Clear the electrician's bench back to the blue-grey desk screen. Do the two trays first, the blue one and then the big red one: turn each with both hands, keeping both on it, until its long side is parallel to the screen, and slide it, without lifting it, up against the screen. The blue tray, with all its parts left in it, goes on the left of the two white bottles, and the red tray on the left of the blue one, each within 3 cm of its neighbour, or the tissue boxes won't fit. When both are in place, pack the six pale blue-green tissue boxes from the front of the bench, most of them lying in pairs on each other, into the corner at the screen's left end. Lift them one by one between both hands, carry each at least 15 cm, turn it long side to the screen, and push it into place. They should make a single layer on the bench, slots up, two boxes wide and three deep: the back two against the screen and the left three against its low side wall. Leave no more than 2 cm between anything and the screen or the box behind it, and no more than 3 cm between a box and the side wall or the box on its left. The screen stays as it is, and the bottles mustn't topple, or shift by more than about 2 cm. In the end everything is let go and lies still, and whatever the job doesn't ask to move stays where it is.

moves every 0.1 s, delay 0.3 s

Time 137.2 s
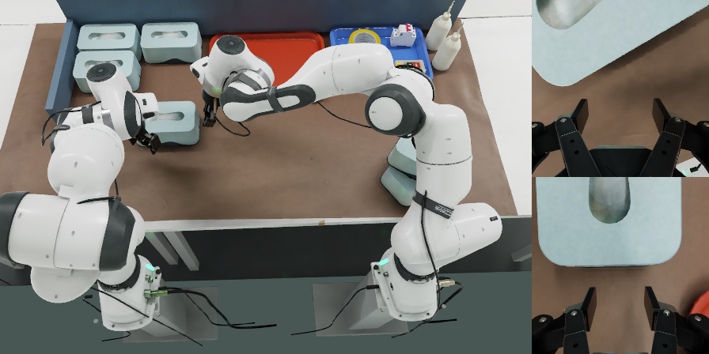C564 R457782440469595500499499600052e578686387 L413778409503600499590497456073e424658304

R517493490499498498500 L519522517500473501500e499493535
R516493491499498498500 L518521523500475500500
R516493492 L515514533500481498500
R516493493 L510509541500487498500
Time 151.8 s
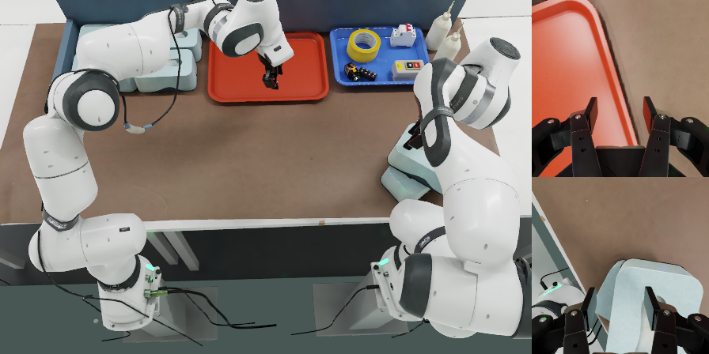C564 R601743395474597497545515588052e584670283 L515760458517598505473509404054e409679382

R522502478 L540491474500503496500
R521502478502499501500 L541491475500503496500
R521502479502499501500 L542491477500503495500
R520502479502500502500 L543491478499503495500
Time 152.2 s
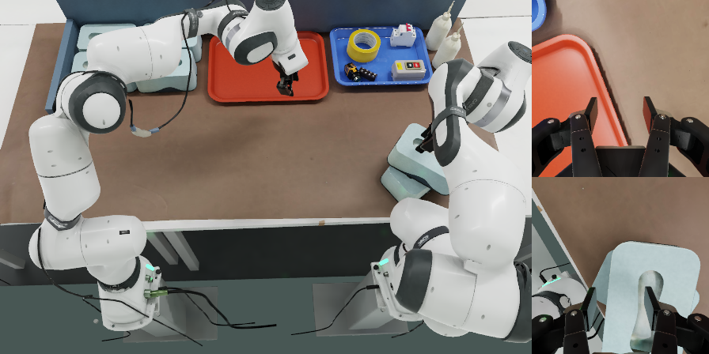C564 R609743393474597497547515587052e583670283 L526758450521598505468511406054e413679381

R520502479502499502500 L545491479499503495500
R520502479502499502500e494509491 L546493480498503495500
R520502480502499502500 L547494480498503494500
R519502481502499502500 L547495481498503494500
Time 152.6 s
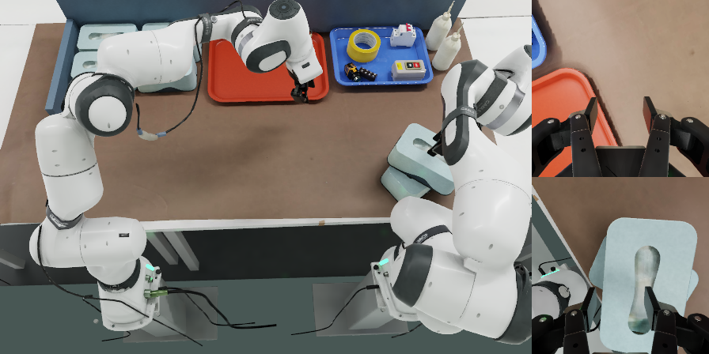C564 R616743390475597497550515585052e582670284 L538756442525597505463514408054e417679381

R519503481502499503500 L547495482498503494500
R519503482501499503500 L547495482499504495500
R520503482501499503500 L548494483499504495500
R520503483501498503500 L548494483499504495500
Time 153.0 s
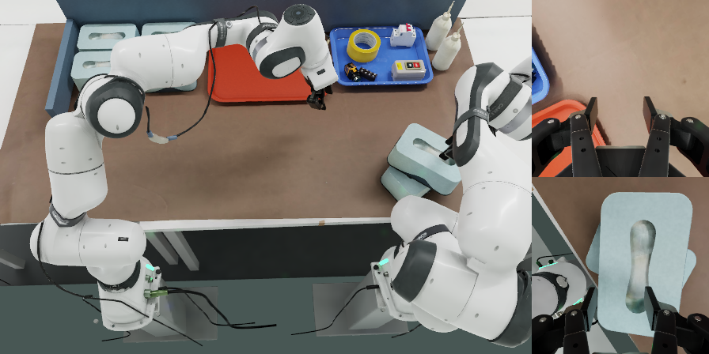C564 R623743387475597498552515584052e582670284 L550754435530595502458515410054e423682381

R520503483500498503500 L548494484499505495500
R520503484500498503500 L548494485500505495500
R520503486500499504500 L547494485500506495500
R521502487500499504500 L547495485500506495500
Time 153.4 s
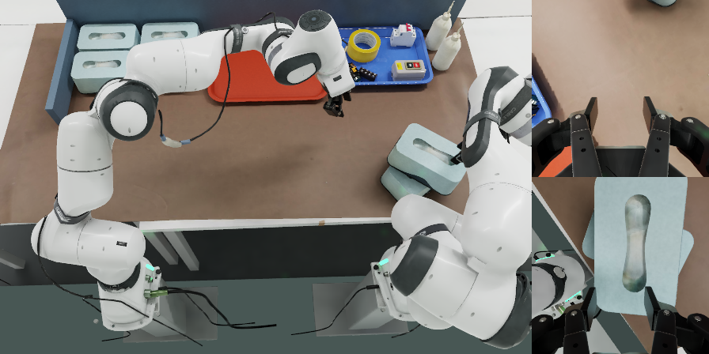C564 R630743384475597499554514583052e581670285 L563752427535594499455516412054e429685381

R521504488500498504500 L547495486500506495500
R520505489500498503500 L544496488501506495500
R515505491501498503500 L534497494501505497500
R513506493501498503500 L529497496501504498500
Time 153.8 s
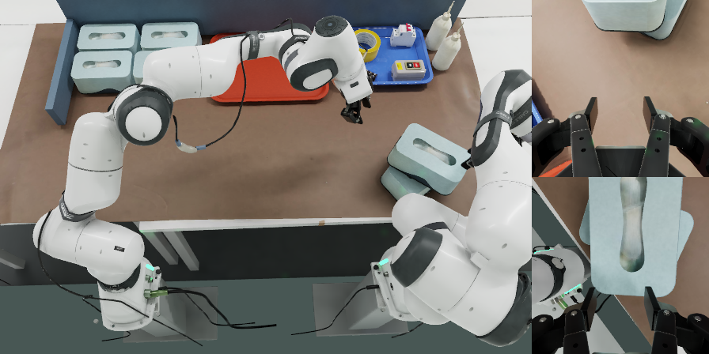C564 R637744380475597499557515581052e581669286 L576750420540592496451517415054e437689381

R512506494502497502500 L525497498501503498500
R511506495502497502500 L522497499501503499500
R510505495502497502500 L519498499501503499500
R508504496502497502500 L516498501
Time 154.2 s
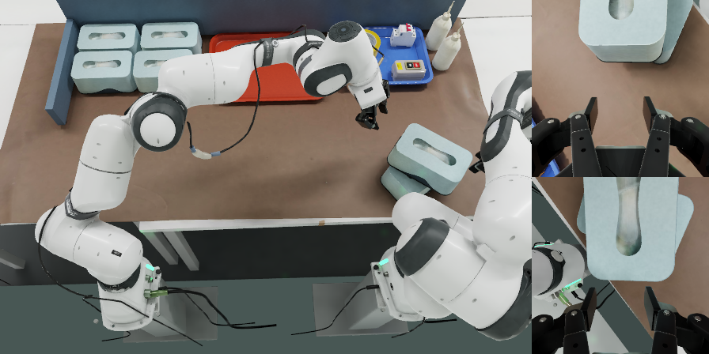C564 R642745378474596498558517580052e582667289 L586750415543590493448519417054e444694379

R507504496502497502500 L513499502
R507504496502497502500 L511499503502501500500
R507505496502497502500 L511499503
R507505496502497501500 L511498503502502500500
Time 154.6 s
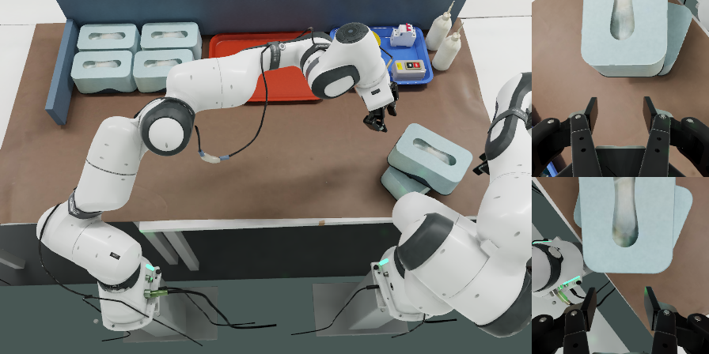C564 R644746378474596498558518579052e583666290 L591749413545589491446519418054e448697378

R507505496502497501500 L511498503
R505504496502497502500 L508499504
R503503497502497502500 L506500505
R502502497503497502500 L503500506
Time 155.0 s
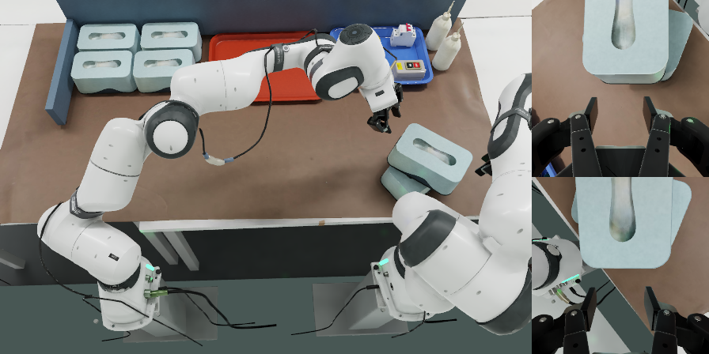C564 R646746377474596498559518579052e583665291 L594748411546588491445520419054e450698377

R501502497503496502500e503501496 L502500507
R501502497503496502500 L501500507
R500502498502496501500 L501500507
R499502499502497501500 L502500505
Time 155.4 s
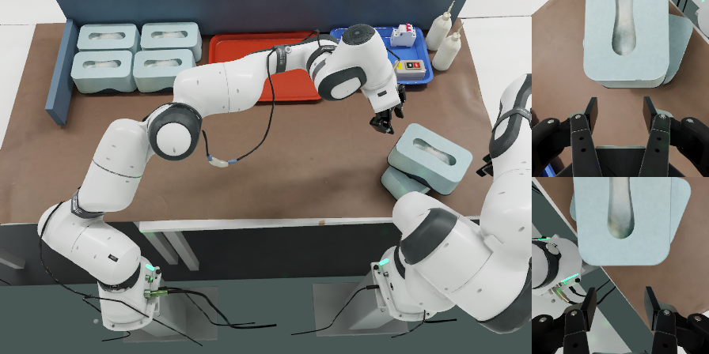C564 R647747377473596498559518579052e583665291 L595748411546588490445520419054e452700376

R498502500 L502500503
R498502500 L502500501
R498502500
R498502500
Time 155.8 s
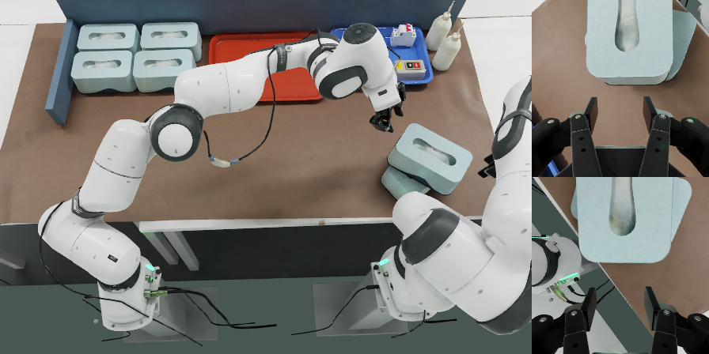C564 R647747376473596499557517580052e584665291 L595748412545589492444521420054e453700376

R498502500
R498502500
hold
hold
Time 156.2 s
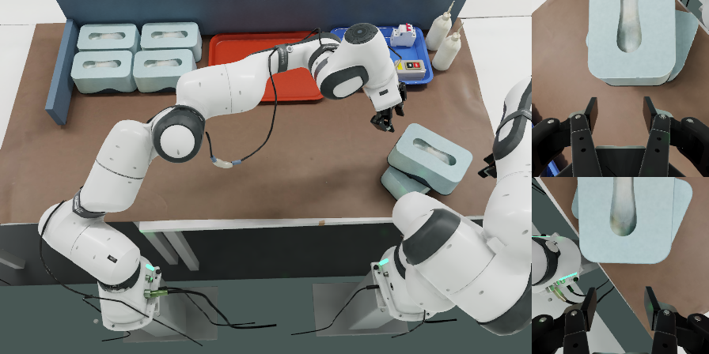C564 R647747376472596499556517581052e584665291 L596749413545589492444521420054e454701376

hold
hold
hold
hold
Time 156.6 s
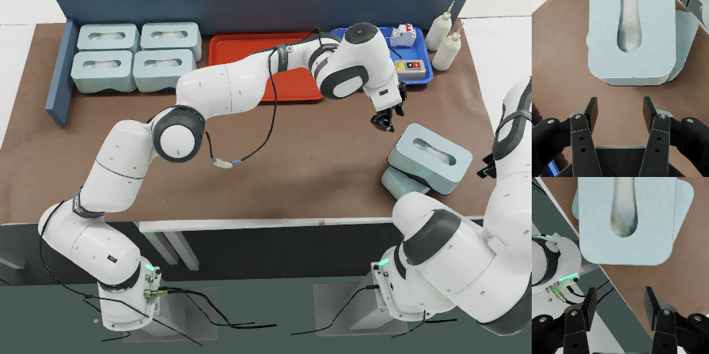C564 R647747376472596499556517581052e584665291 L596749413545589492444521420054e454701376

R500508500 L499508500
R500516499 L499516500
R499529499 L499530500
R499539499 L499543499
R498544499 L500549499
R498546500 L501551498
R495537503 L504540495
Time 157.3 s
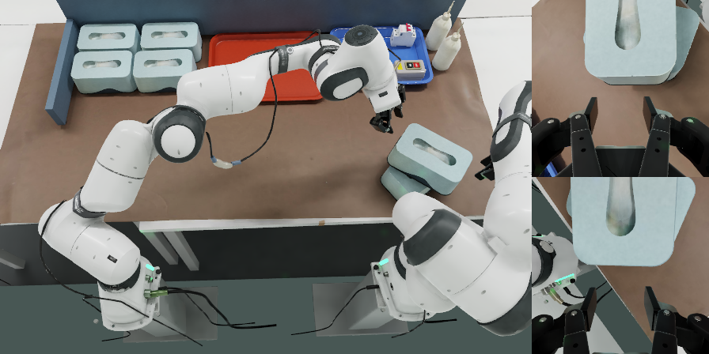C564 R647752376473596499556516581052e584665291 L596752413544589492444520420054e454702376

R492528506 L508530492
R489516509 L511515489499500498500
R488507511500499503500 L514506487499500497500
R488502511500500503500 L515500487499500496500
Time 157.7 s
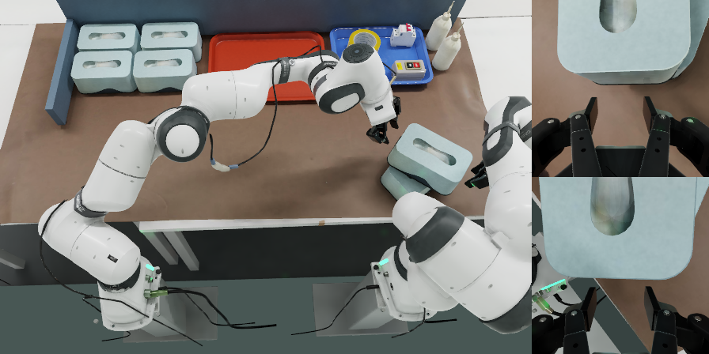C564 R646764376474596500557516580052e585664292 L596765412544589491443520420054e454706378

R488499511501501504500 L516497488499499496500
R486498512501502505500 L516496487498499495500
R483497514502502506500 L518494484497499495500
R479495516502502507500 L522491479496500494500
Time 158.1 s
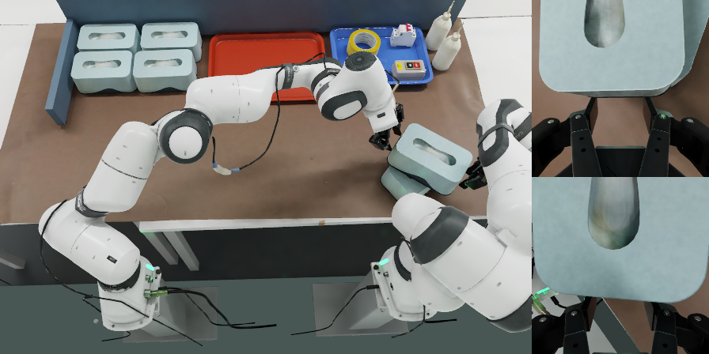C564 R644767377474596499555516582052e587663292 L599767408545589490442520421054e455707378

R476493518503502507500 L527488473495500492500
R474485519503502508500 L529479470495500492500
R471477520503501508500 L530472467494501492500
R470463521503501509500 L529459467494501492500
R468452519503500509500 L528449465494501492500
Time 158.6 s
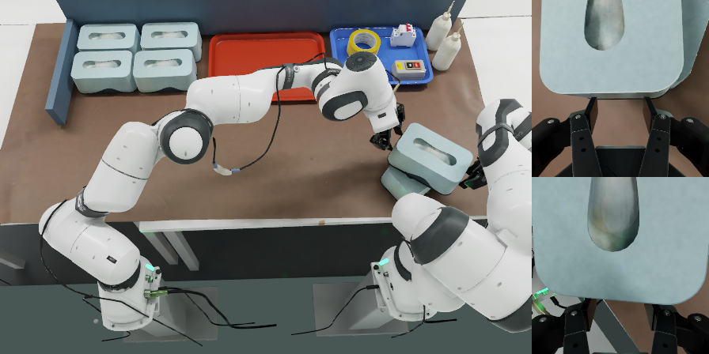C564 R644767378474596499555516582052e587663292 L599767408545589490442521421054e456707377

R466449519503499509500 L526447465494501493500
R464450518504499509500 L524449465493502493500
R462462518504499509500 L522463465493502493500
R462473517504500509500e500508486 L522475464492502493500
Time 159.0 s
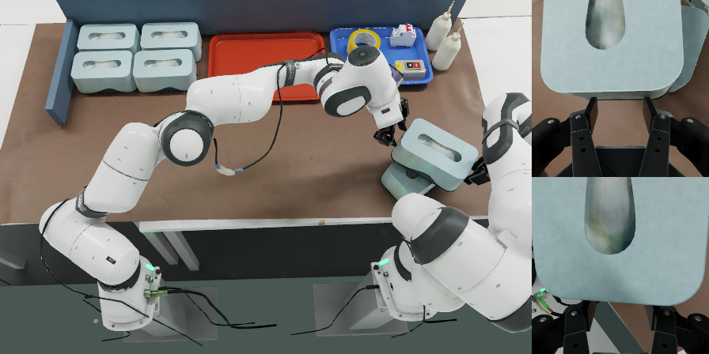C564 R645761379474597499556516581052e587663291 L601760408547588491443522421054e457706376

R462481517504500509500 L523485464492502493500
R462485516504500509500 L523489464492502493500
R462486516504500509500 L523489464492502493500
R462486516504500509500 L523489464492502493500
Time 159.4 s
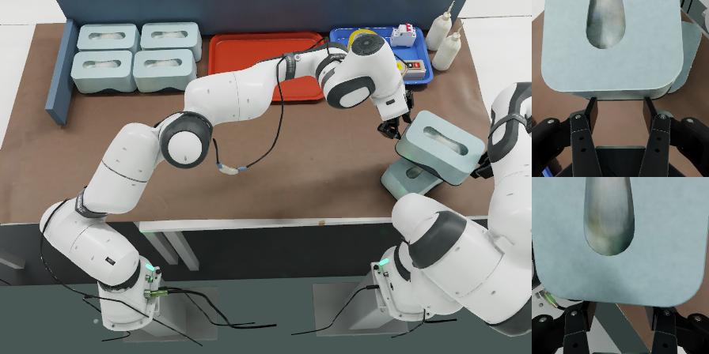C564 R646754379474596499556516582052e587664290 L601752409547588492444523421054e457704374

R462486516504500509500 L523489464492502493500
R462486515504500509500 L523489464492502493500
R455486520504499509500 L517489466492502493500
R448486524504498509500 L511490468492501493500
R436487531504497510500 L501490472492500493500
R426488536504496510500 L493490473492499492500
R431488532505496510500 L498488469492499492500
R427489532505496509500 L495488467492498491500
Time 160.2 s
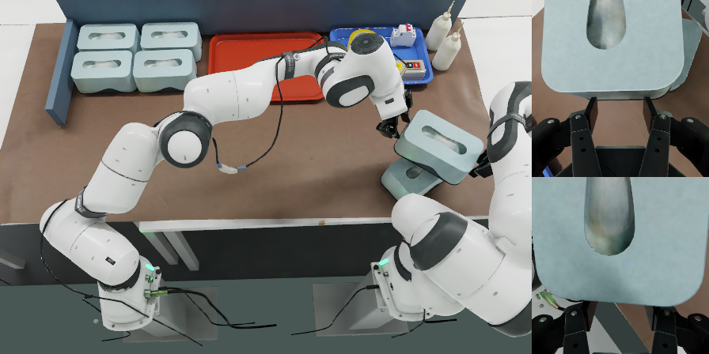C564 R644753380474596499556516582052e587664290 L600752410546588492444522420054e456703375

R424491532505495510500 L493489466493497491500
R431491527505496509500 L500489462493498492500
R426493529505496510500 L494490464492497492500
R422493531505495509500 L490490465492496492500
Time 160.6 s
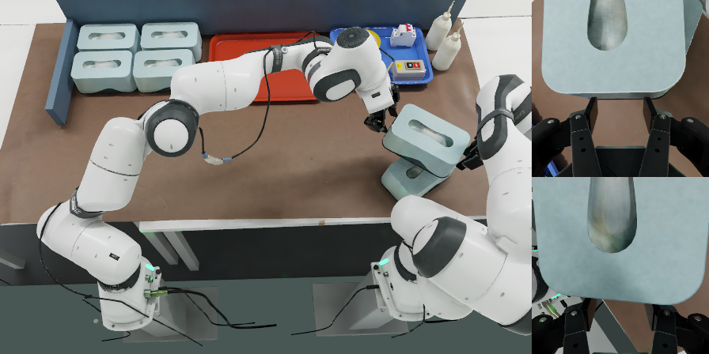C564 R636753386473596498553517583052e589664289 L592753415546589493445522420054e448698379

R429492528505496509500 L498490463492497492500
R427492528505496509500 L495490464492497492500
R424492529505495510500 L492491465493496492500
R431492525505496510500 L501490463493497492500
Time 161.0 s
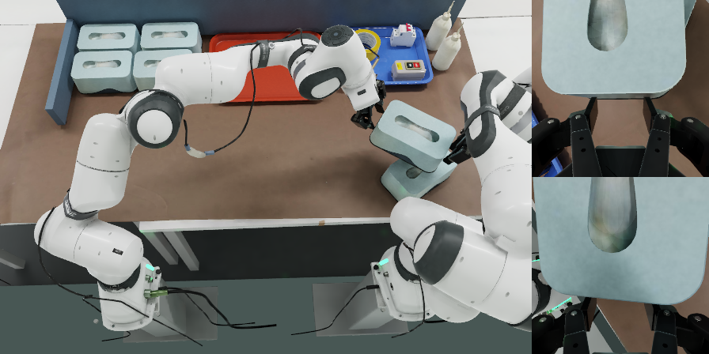C564 R628753390473596497551517584052e590664289 L582753418545589495447522418054e440693381

R426492528505496510500 L495491465493496492500
R424492529504496510500 L493492467493496492500
R431491525504496510500 L501491464493496491500
R427492527503495510500 L496492466493496492500
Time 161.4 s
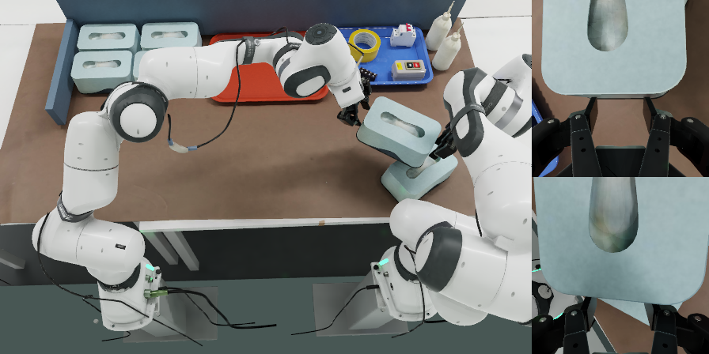C564 R620754394474596496548516586052e591664288 L573754421545589497449522417054e432687382

R423493529503495510500 L492493468493495492500
R429493526502496510500 L500492467493496492500
R427494528502496510500 L497492468494496492500
R423494529501495510500 L494492470494496492500
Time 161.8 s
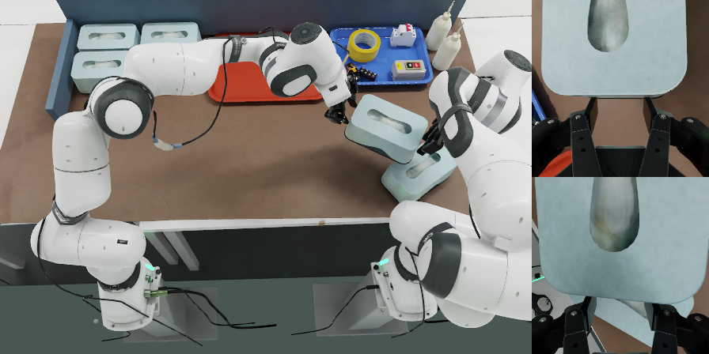C564 R612754398474597497546515588052e592664288 L564754424544590499452522415054e425683381

R430493526501496511500 L502491468494496491500
R425493528500495510500 L496492470494496492500
R434491524500496511500 L506491468495497491500
R429490526500495511500 L501491471495497491500
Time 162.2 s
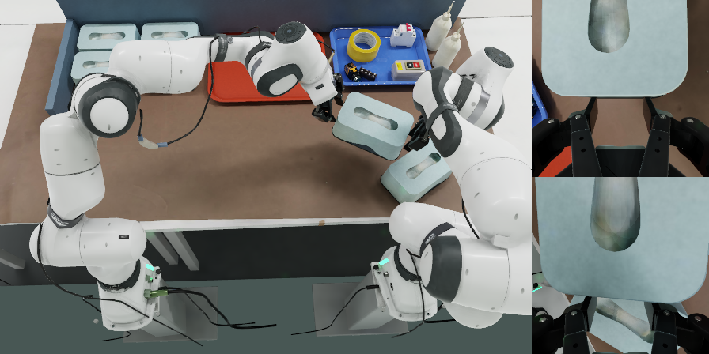C564 R603755401475597498543513589052e593663289 L555755426543590500455522414054e418679380

R423490529500495511500 L495492474496496492500
R428489526500496510500 L501491473496497492500
R422490528499495510500 L495492475496497492500
R431489523499496510500 L505492472496498492500
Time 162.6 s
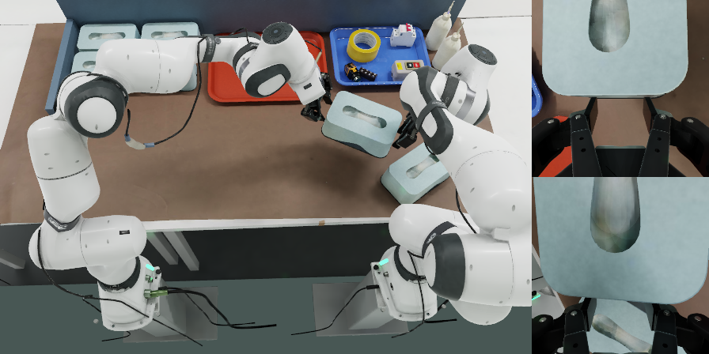C564 R596756404475597498541513590052e595662291 L547756427543590501457521412054e413676378

R426489524499495511500 L500493474496497492500
R420490526499495511500 L494494476497497492500
R425490524499496511500 L500494475497498492500
R433489520499496510500 L508493473497499492500
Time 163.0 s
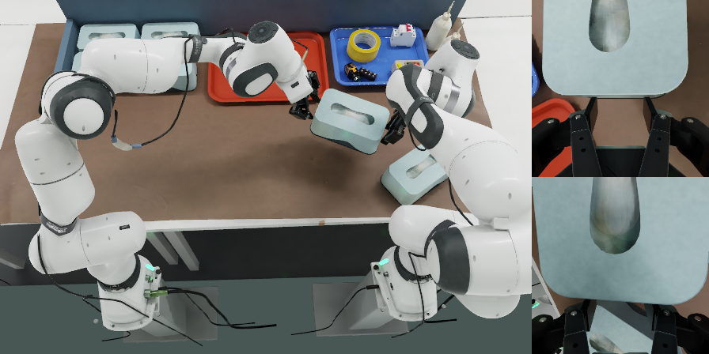C564 R588757408475597497538513592052e596659295 L538756429542591503461521410054e407672375

R429490521499496510500 L504495474497498493500
R423490523499496510500 L498495476497497493500
R426489522500496510500 L502495476497498493500
R419490523499495511500 L494496478498497493500
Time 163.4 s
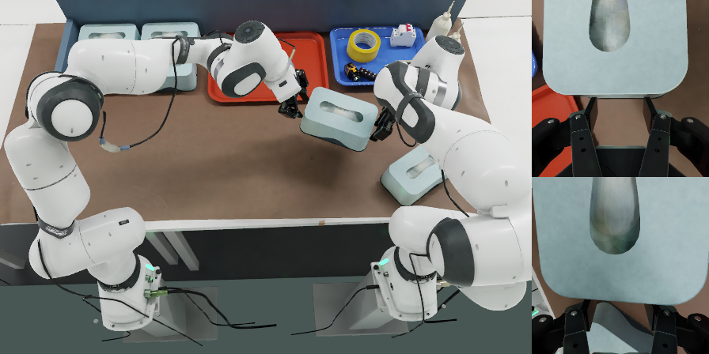C564 R582758411475597496536513592052e597658299 L532756431542591504463521410054e402670373

R428489519499496511500 L504496475498498493500
R421490521499496511500 L497497477498497493500e486492487
R429489518499497511500 L505497475498498494500e491494490
R423490520499496510500 L499498477498497494500
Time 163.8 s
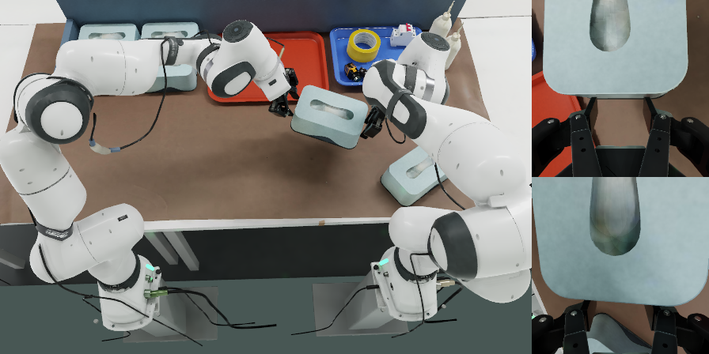C564 R574759414475597495533513594052e597656303 L523756432542591505466521408054e398668370

R430489517499497510500e507492532 L507498476499498494500
R422490519499497511500 L498499478499498494500
R428489517499497511500 L505498477499498494500
R421490519499496510500 L497499479500497494500
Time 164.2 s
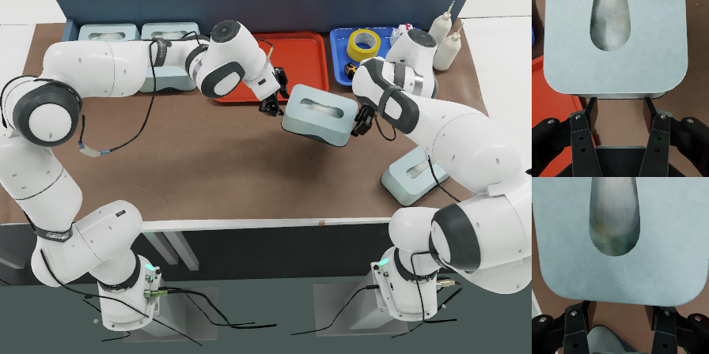C564 R568759416475597495531513594052e597655307 L517756433541591506468521408054e393667368

R428489517498497510500 L505499478500498494500
R423490518498497510500 L500500480500498495500
R430489515498498510500 L508500479500499495500
R422490517498497510500 L500500480500498495500
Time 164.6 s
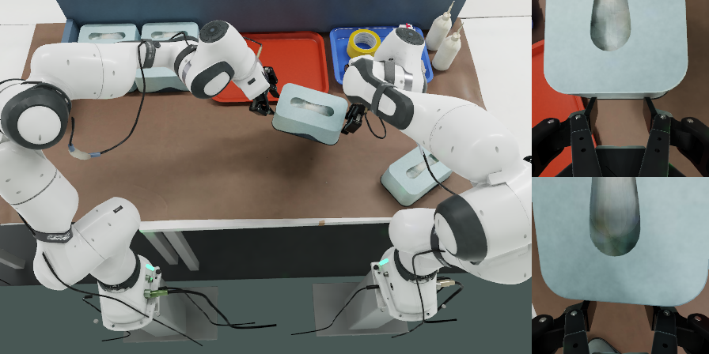C564 R561760418475597494528513595052e599654312 L510757434541591507470520407054e389666365

R429489514499498509500 L507500478500498495500
R420490516499497509500 L498501480500497495500
R427489514498497509500 L505501478500498495500
R422490515498497509500 L500501479500497494500
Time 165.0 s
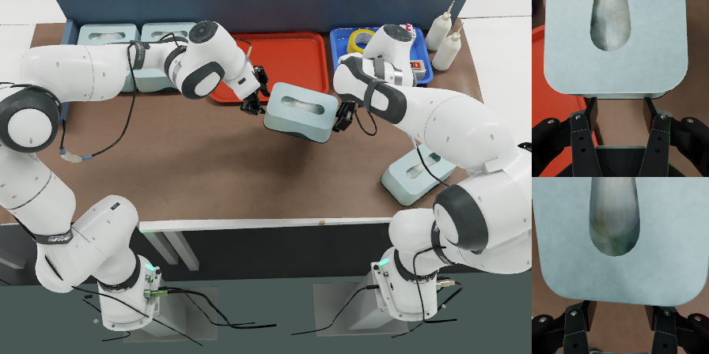C564 R555761421474596494526513596052e598653317 L503757435540591508472521406054e385665363

R430489513498497509500 L509500478499498494500
R422491514499497509500 L502501479499497494500
R430490512499497508500 L509500478499498493500
R421491513499496508500 L501501479499498493500
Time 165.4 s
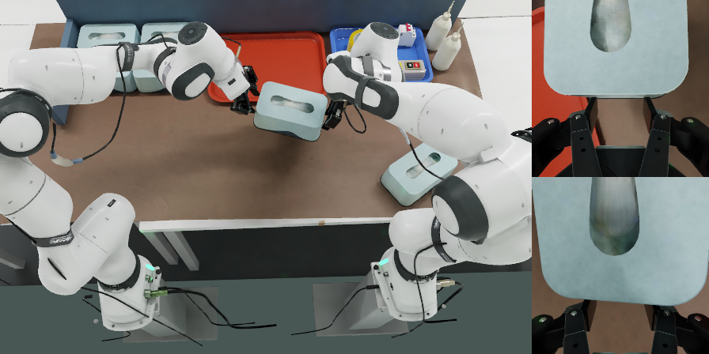C564 R547761423474596493524514596052e598653321 L495758436538592510474521406054e382664360

R429490511498497508500 L509499477499498493500
R423491512498496508500 L504499478499498493500
R417492513498495508500 L498500478498497492500
R423492511498496508500 L504499477498498492500
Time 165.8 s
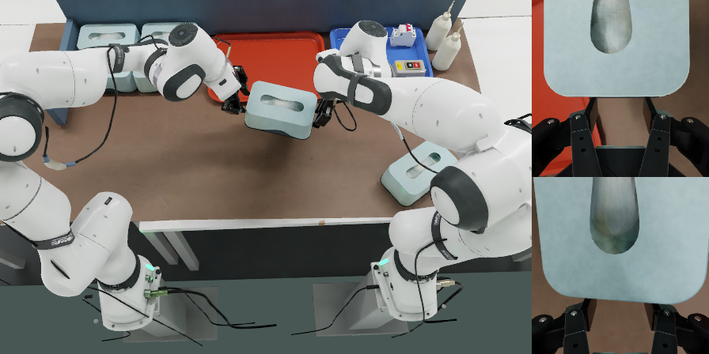C564 R540762425473596493522513597052e598652326 L488759438536593513476522405054e379664357

R417493512498495508500 L498499477498497491500
R428492509498496508500 L510497475497498491500
R423492509498496509500 L506497475498498491500
R417492510498495509500 L500498476498497491500
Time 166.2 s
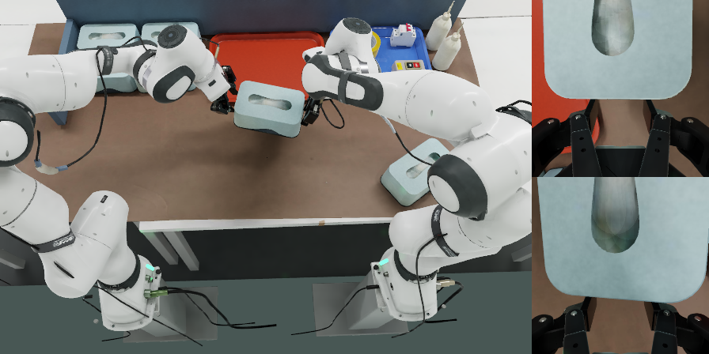C564 R532762427473596492520514597052e597653333 L479761439533593515478523405054e375663353

R423492508498496509500 L506498475498498491500
R416492508498495509500 L500499475497497491500
R426492506498496509500 L510498474497498491500
R422492506498496509500 L506498475498498491500
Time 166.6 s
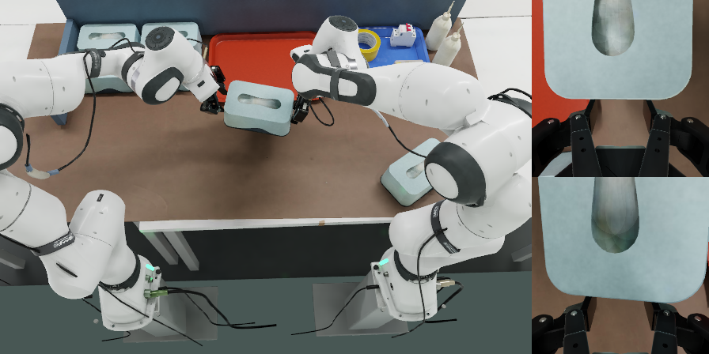C564 R524763429473596491517514598052e596653339 L471761440532593516481523405054e371664350

R430491504498497509500 L515496475498499492500
R422492504498497509500 L508497476498498492500
R429491503498497509500 L515497475498499492500
R421492504498496510500 L507498476498498492500
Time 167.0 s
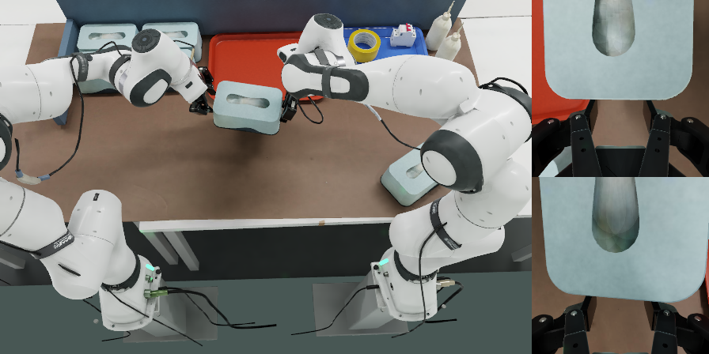C564 R516764431473596491514514598052e596655346 L463762440532593518484523404054e366665347

R428491502497497510500 L514498475498499492500
R420492503497496510500 L507498476498498492500
R427491501497497510500 L515497475498499491500e478512495
R420492501497497510500 L507498476498499492500e475514491
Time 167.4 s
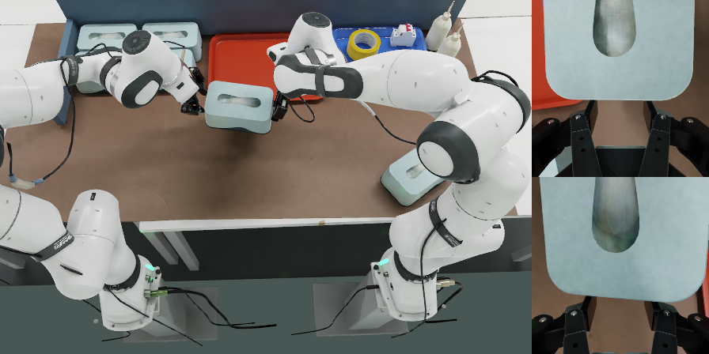C564 R510765432473596490512513598052e595656351 L456763441530593519486524404054e363665344

R428491500497497510500 L516497475498499491500
R421492501497497510500 L509498476498498491500
R429491499497497509500 L517498475498499491500
R421492500497497509500 L510499476498499491500
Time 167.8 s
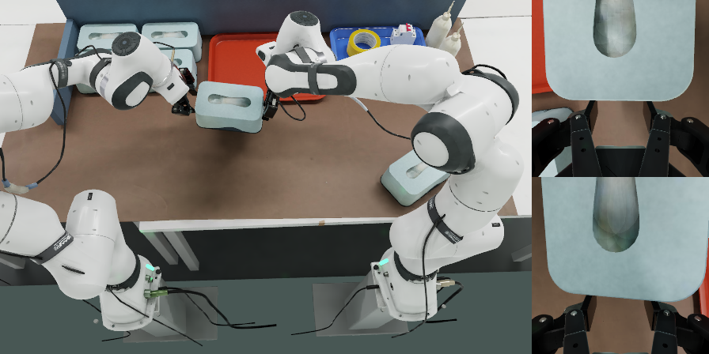C564 R503766434473596489510514599052e593659357 L449764441529594520488524404054e359667341

R429491498497497509500 L518498476498500491500
R422492498497497510500 L511498477499499491500
R416492498496496510500 L506499477499499491500
R423492497496497510500 L513498477499499491500
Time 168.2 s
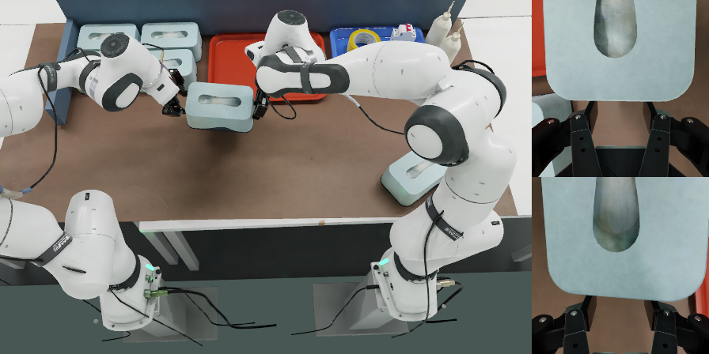C564 R495766435473596489507513599052e591661362 L442765441528594520491523403054e356668337

R418493497495496509500 L509498477499499491500
R416494497495496509500 L507499477499499491500
R424493496495497509500 L515498477500500491500
R420494495495497509500 L511498478500500491500
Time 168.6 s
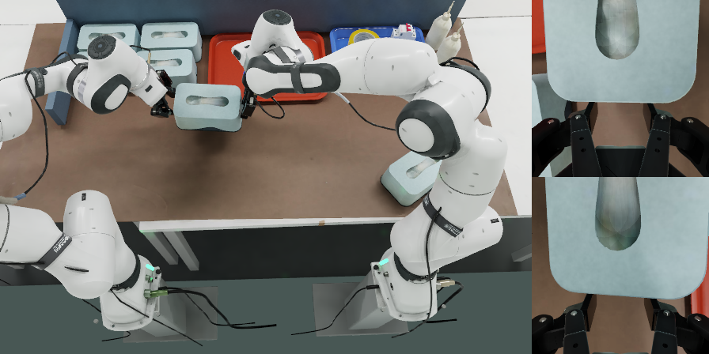C564 R486767436472596489504512599052e588665367 L432766441526594521495523403054e353669333

R417495495495496509500 L509499478500499491500
R426494494495497509500 L518498478500500491500
R421494494495497509500 L514499479500500491500
R421495493495497509500 L514499480500500490500e478519485
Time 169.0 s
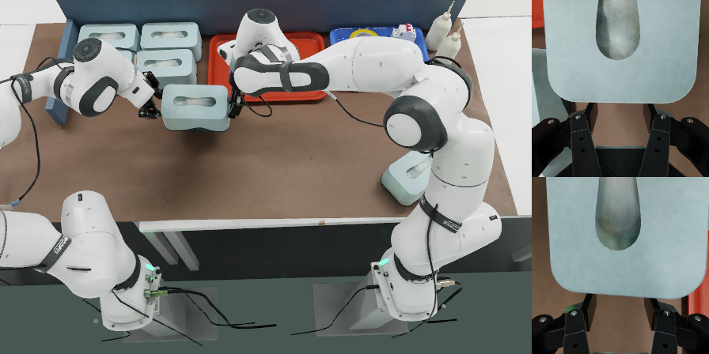C564 R476768437472595488501513599052e583670373 L422767440524595521498523403054e350671328

R429493492496498509500 L522499480500501490500e480518490
R436493491495499509500 L529499480500502489500
R437493490495499509500 L531500481500503489500
R437493490495500508500 L530501482500503489500
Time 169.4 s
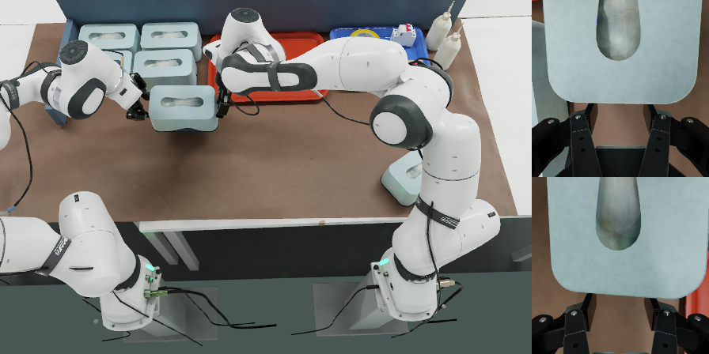C564 R467769438472595487498513599052e578675377 L413768440522595522500523403054e348672323

R435492490496500509500 L528502482500503489500
R436492489496500509500 L529502483500503489500
R440492489496500509500 L533501483499503489500
R444491489496500509500 L537501483499503489500
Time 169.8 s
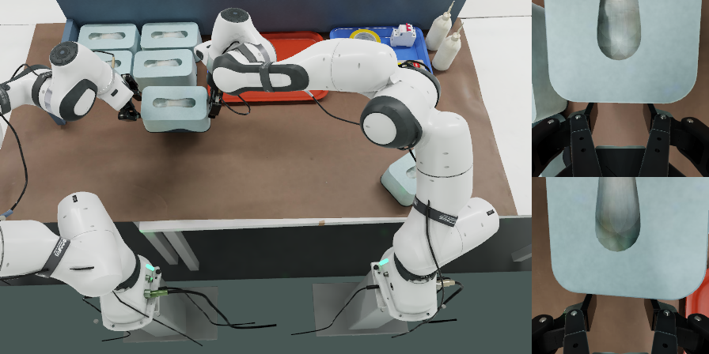C564 R460770438473595486498514599052e573680379 L406768439521595523501523403054e346674319

R446491490496500509500 L539500484500504489500
R446491490496500509500 L539500485500504489500
R446491490496501509500 L539500485500504489500
R445491489496501509500 L539500485500504489500
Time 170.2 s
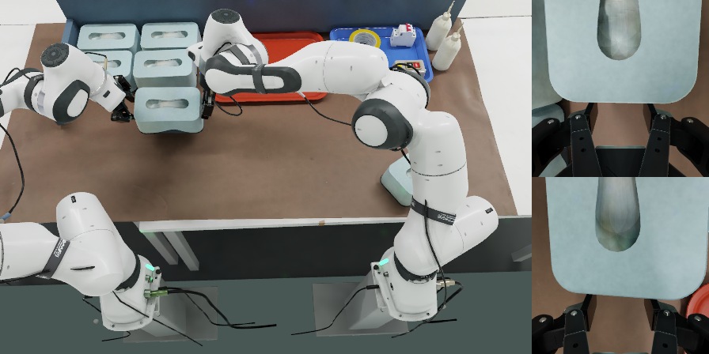C564 R456770438473595486497514599052e570683380 L402769439521595522502523403054e345675317

R448491490496501510500 L541500485500504489500
R451490490496501510500 L544499486500504489500
R454490490496501510500 L547499486500504489500
R456489490496501510500 L549499486500504489500
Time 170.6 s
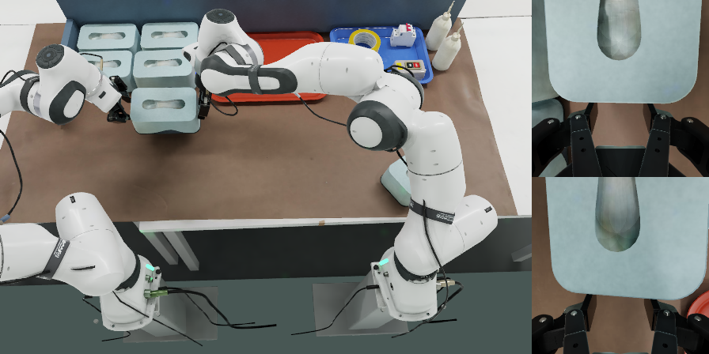C564 R453770438473595486497514599052e568685380 L399769438522595523502523403054e345676316

R457489490497501509500 L550499486500504489500
R457489490497501509500 L550499486499504489500
R457489490497501509500 L550499486499504489500
R457489490497501510500 L550499486499504489500
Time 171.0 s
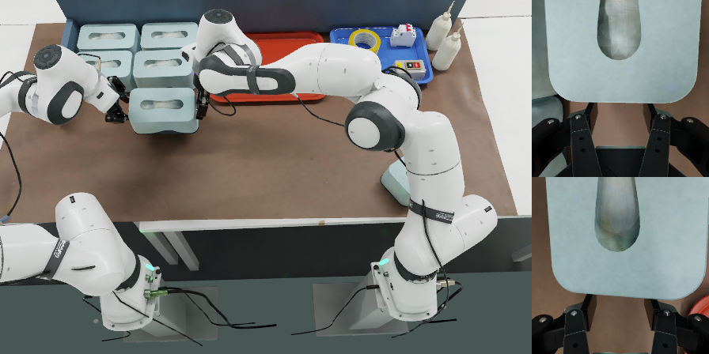C564 R452771438473595486497514599052e567686381 L398769438522595523502523403054e344676316

R457490490496501510500 L550499486499504490500
R457490490496501510500 L550499486499504489500
R457496489496501509500 L550506485499504490500
R458503489496501509500 L550512484499504490500
R459513489497501509500 L551523482499504490500
R460522489497500508500 L551532481499504491500
R463523491498501508500 L548534482500503491500
R465522492498501508500 L546533482499502493500
R468516494498501508500 L541529483499501494500
R471511495499501507500 L537525484498501496500
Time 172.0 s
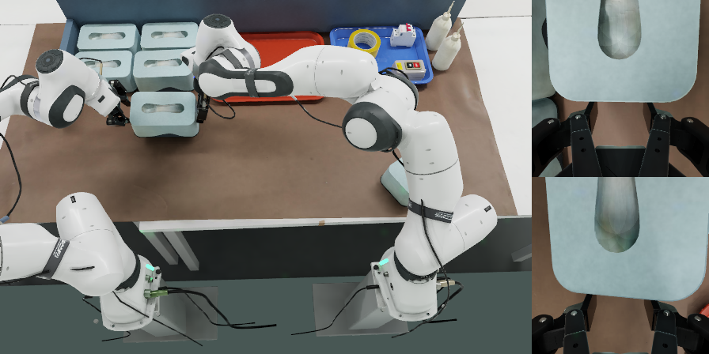C564 R452776437475595484497516599052e566688381 L398774438523595522502523403054e343677317

R472504496499501507500 L536520485498500496500
R474503496499500507500 L534518486498500496500
R476505496499500506500 L532518486498500497500
R477506497499500506500 L530518485498500497500
